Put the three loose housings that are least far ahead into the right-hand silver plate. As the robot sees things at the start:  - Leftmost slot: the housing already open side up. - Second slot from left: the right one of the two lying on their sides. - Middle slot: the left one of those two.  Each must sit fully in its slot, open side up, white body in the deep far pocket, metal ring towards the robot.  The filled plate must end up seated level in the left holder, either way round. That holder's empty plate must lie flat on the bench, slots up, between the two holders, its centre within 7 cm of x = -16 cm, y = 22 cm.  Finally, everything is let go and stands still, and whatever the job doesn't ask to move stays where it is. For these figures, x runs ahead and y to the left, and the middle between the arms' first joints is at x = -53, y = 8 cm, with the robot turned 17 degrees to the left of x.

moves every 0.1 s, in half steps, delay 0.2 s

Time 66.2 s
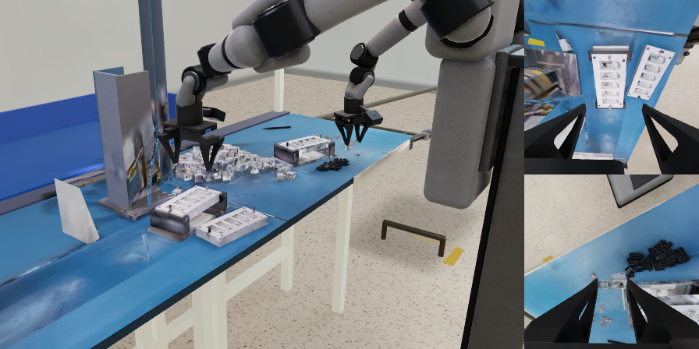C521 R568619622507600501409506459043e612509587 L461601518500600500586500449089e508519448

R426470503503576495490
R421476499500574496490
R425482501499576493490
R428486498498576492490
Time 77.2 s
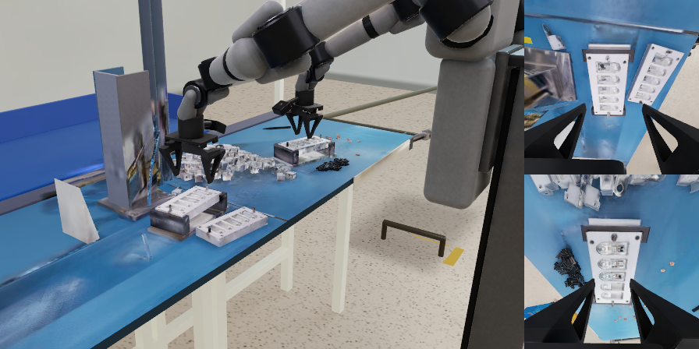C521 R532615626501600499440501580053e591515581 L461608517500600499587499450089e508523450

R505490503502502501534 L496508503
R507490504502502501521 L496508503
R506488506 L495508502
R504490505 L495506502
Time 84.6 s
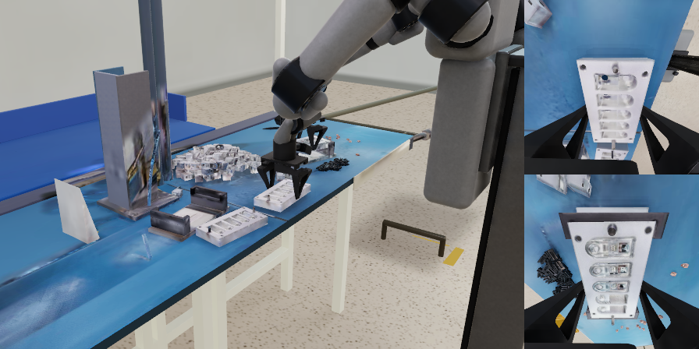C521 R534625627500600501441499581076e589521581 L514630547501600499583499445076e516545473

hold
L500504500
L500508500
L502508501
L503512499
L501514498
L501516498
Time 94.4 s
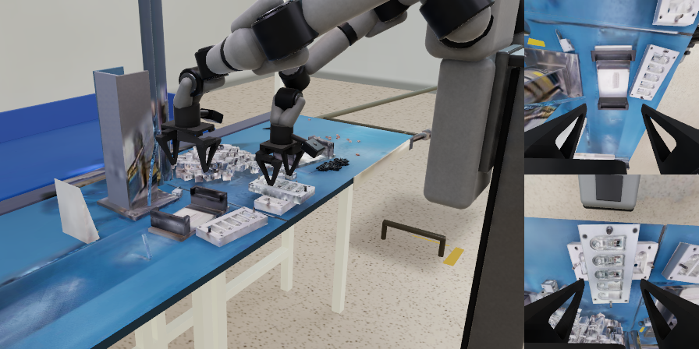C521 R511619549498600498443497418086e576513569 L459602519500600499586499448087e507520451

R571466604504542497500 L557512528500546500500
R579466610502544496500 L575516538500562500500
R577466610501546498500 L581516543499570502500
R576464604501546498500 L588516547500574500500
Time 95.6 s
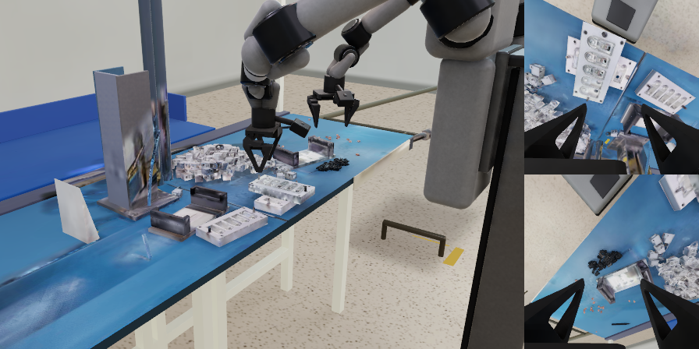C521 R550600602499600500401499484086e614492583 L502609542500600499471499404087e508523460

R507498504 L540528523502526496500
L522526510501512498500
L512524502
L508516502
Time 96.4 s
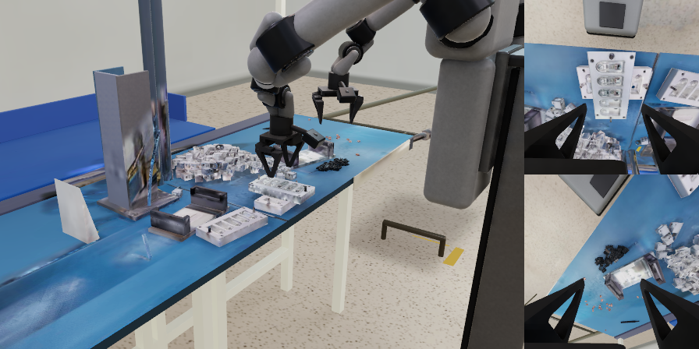C521 R553599605500600500401500490086e616491583 L511615547499600499446499416087e509527468

L508504502
L505504503
L504502502
hold
hold
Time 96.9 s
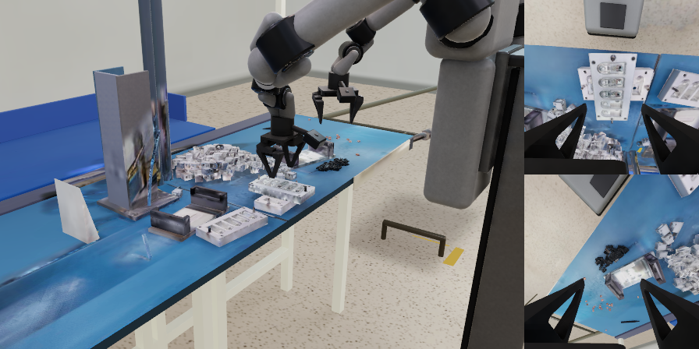C521 R553599605500600500401500490086e616491583 L512615548500600499446500416087e509527468

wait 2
L500508500
L500516500
L500532500
L502536501
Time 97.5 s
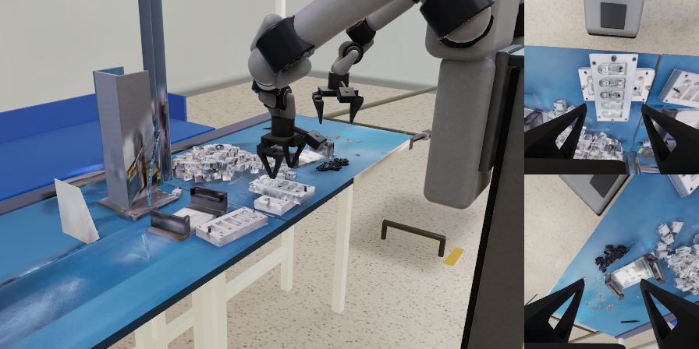C521 R553599605500600500401500490086e616491583 L512616548500600500446500416087e509528468

L504532500
L504524502
L504520502
L502516501
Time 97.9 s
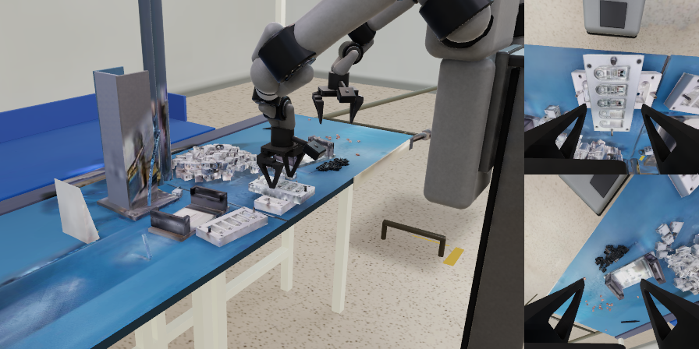C521 R553599605500600500401500490086e616491583 L512623548500600500446500416087e510531469

L502514501
L500512500
L502510501
L502508501
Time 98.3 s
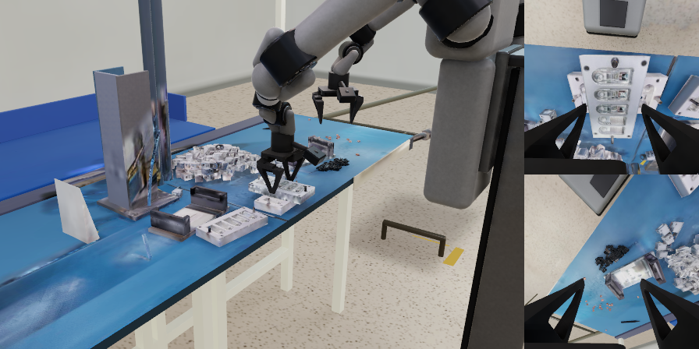C521 R553599605500600500401500490086e616491583 L512626548500600500446500416087e511533470

L502510501
L500508500
L500504500501502498460
L500500500500502500460
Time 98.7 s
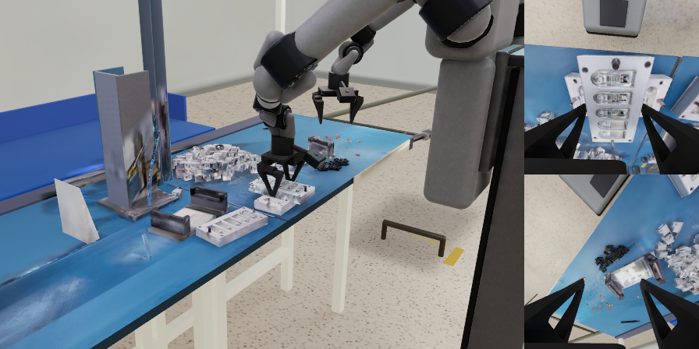C521 R553599605500600500401500490086e616491583 L512628548500600500446500416087e511534471

L498500499500500500460
L497500501500500500460
L497500501500500500460
hold
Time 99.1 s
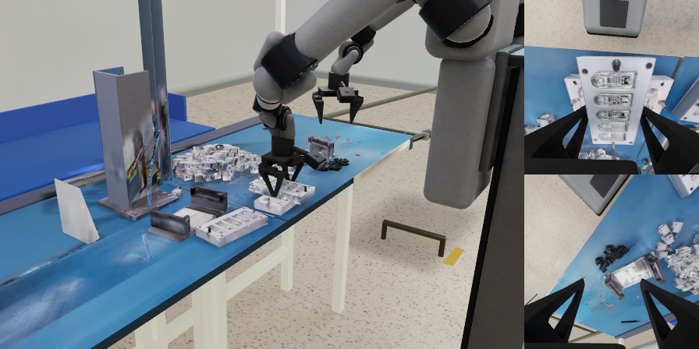C521 R553599605500600500401500490086e616491583 L512628548500600500446500416076e511534471

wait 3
L498496499
L498490499
L486476492500488500490
L475464487501478503490
L443454474502456505490
L420446466502442505490
L404452455501430507490
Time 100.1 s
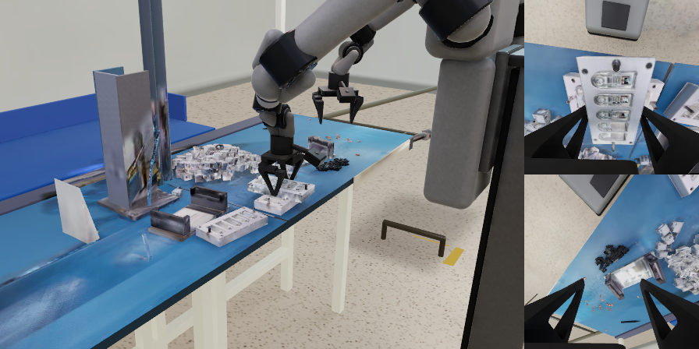C521 R553599605500600500401500490086e616491583 L511625545501600500455500411076e510533467

L398456452501424507490
L403462453501424507490
L405466453499424506490
L407468453500424504490
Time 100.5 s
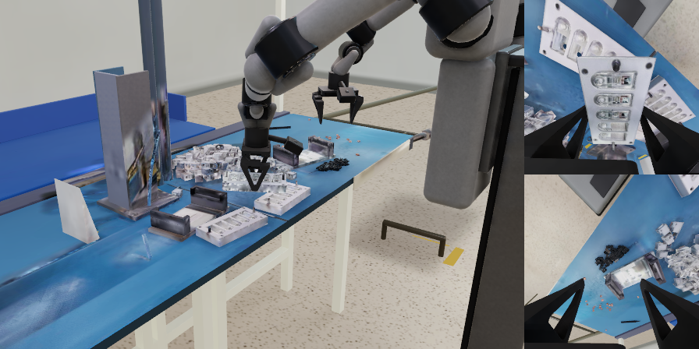C521 R553599605500600500401500490086e616491583 L493618536497600500504500400076e508527456

L409468454500426504490
L410470452497426505490
L409472454498426504490
L421482460498436504490
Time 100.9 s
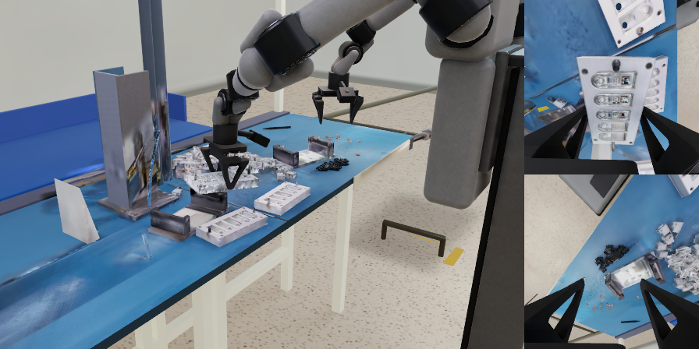C521 R553599605500600500401500490086e616491583 L475614526494600496555500416076e508525452

L438490471499448502490
L469504490500468500490
L486512501501484498490
L495510509503494499490
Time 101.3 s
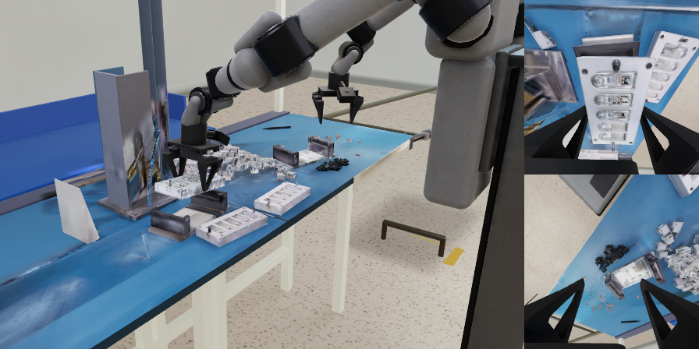C521 R553599605500600500401500490086e616491583 L459613516493599490584500446076e508526453

L495502509
L492494507
L489488508
L491486509
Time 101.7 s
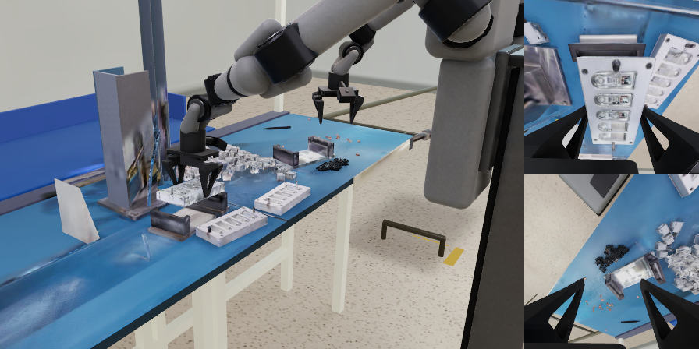C521 R553599605500600500401500490086e616491583 L460616516496599490586498449076e508529455

L489486508
L489486508
L492488507
L495492504
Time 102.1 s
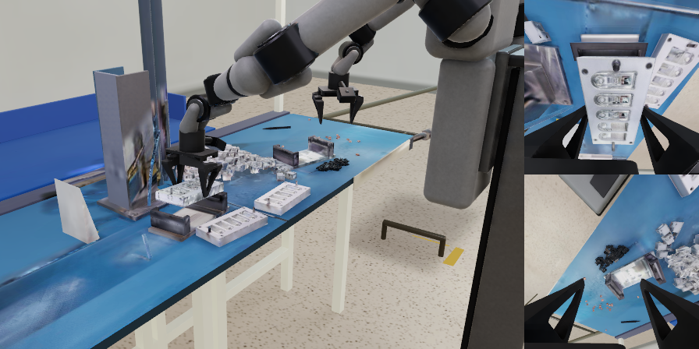C521 R553599605500600500401500490086e616491583 L459616517495599491587499450076e508529455

L498494504
hold
hold
hold
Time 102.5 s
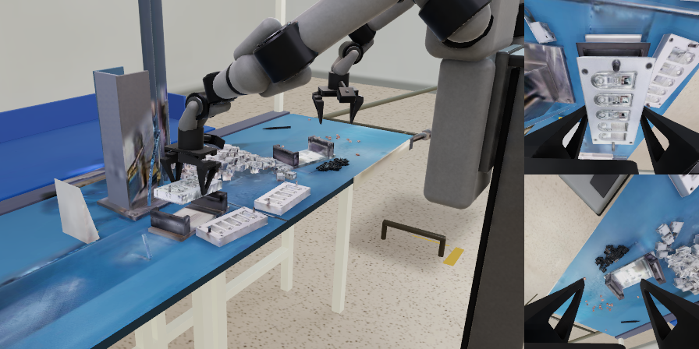C521 R553599605500600500401500490086e616491583 L459615517495599491587500450076e508529455

L499504502
L501506503
L503510506
L504510502
L503512499
L501512498
L501514498
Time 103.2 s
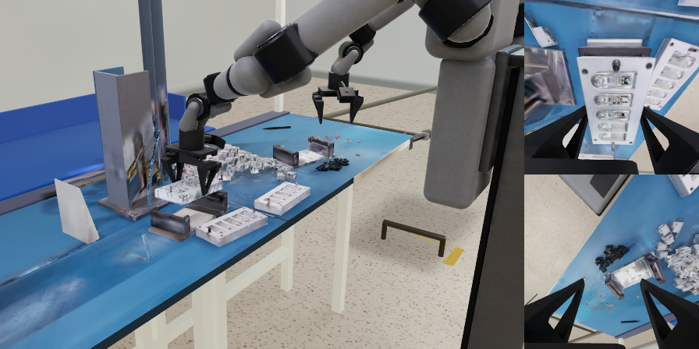C521 R553599605500600500401500490086e616491583 L459616518495600492587500450076e508529456

L501514498
L503514499
L502514501
L502514501
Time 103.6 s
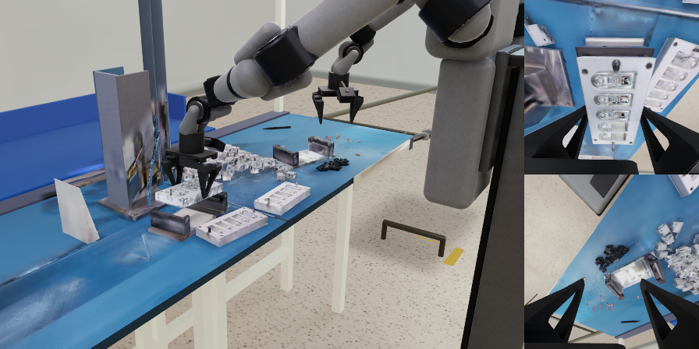C521 R553599605500600500401500490086e616491583 L459618518495599491587500451076e508530456

L501512498
L503508499
L504506502
L505504507
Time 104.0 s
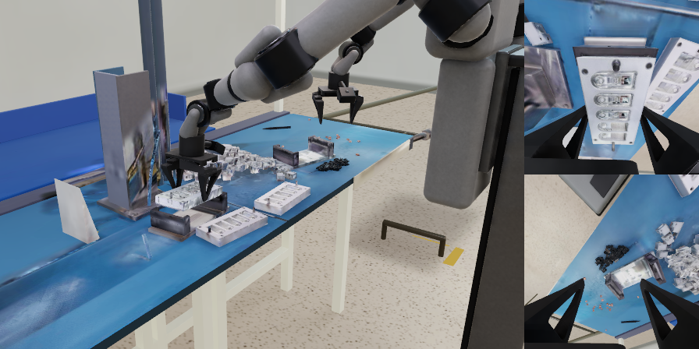C521 R553599605500600500401500490086e616491583 L459619518495599491587500451076e508531457

L506504510
L505502507
L506502506
L505502503
